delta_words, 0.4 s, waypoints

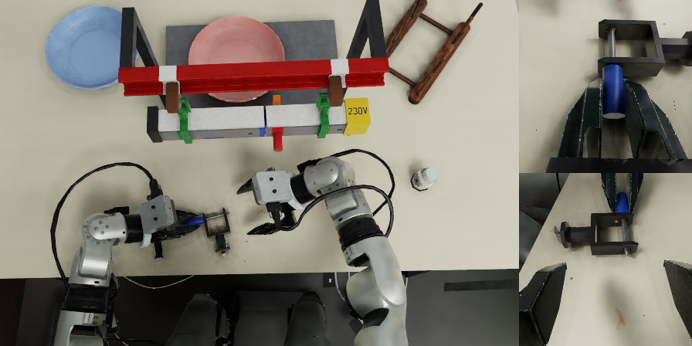R -21 784 160, -82 51 -24, -25 6 97, 71. L -121 818 147, 85 49 19, 25 -7 -97, 14. Camera 830, 0 96 28, 100 0 0

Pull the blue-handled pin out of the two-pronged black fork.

R left 37 down 32 near 9 tipleft 1 open 1 L right 0 close 14
